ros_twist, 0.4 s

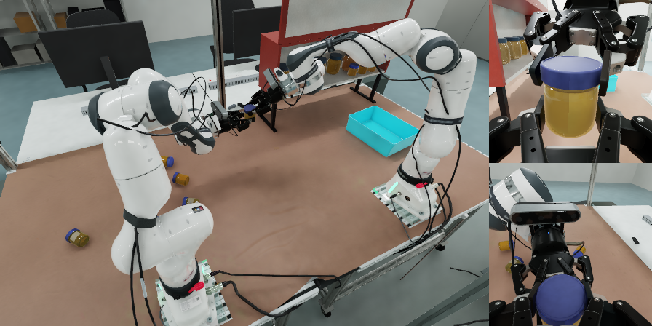R 494 51 335, 22 84 -50, 97 -22 5, 55. L 493 39 299, 2 -100 0, -100 -2 0, 53. Camera -399 491 950, 66 -31 -69, -42 -91 1

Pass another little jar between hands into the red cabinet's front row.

right_twist: {linear: {x: 0.000, y: 0.002, z: 0.001}, angular: {x: 0.00, y: -0.01, z: 0.00}}
right_gripper: {position: 0.015}
left_twist: {linear: {x: -0.004, y: -0.005, z: 0.003}, angular: {x: 0.00, y: 0.00, z: -0.01}}
left_gripper: {position: 0.088}
